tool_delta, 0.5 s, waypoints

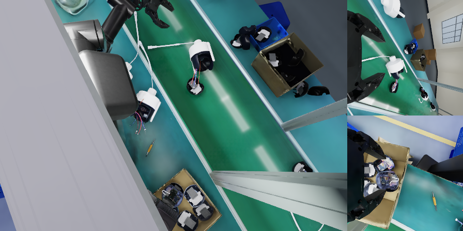R -37 1070 -170, 0 100 0, 59 0 81, 103. L -4 972 793, 80 57 -18, -23 2 -97, 103. Camera 1206, 0 97 24, 100 0 0

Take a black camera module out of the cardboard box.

R501499504507500500460
